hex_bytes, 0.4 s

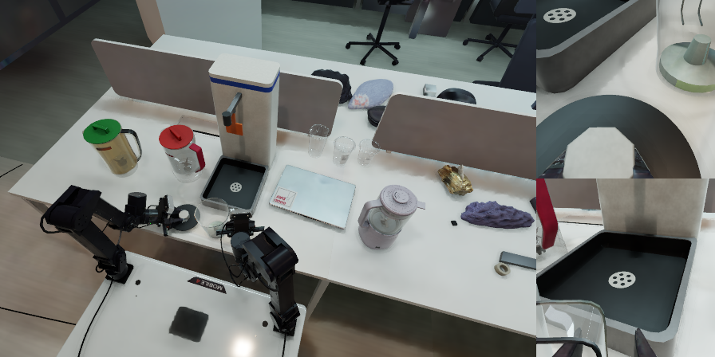R -100 957 552, -16 14 98, 98 11 14, 36. L -328 1026 583, 86 42 28, 31 1 -95, 38. Camera 1056, 1 80 60, 100 -1 0

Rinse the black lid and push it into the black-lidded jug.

8097FE7FD8028068119679B97E074180F811826FFF
